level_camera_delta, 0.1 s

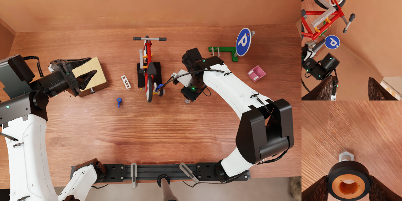R 160 708 264, -1 100 2, 67 -1 74, 43. L -196 455 264, 69 30 66, -21 -79 58, 41. Camera 786, -2 95 32, 100 2 0

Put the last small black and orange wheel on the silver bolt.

R499511493499500499494 L500500500500500500501
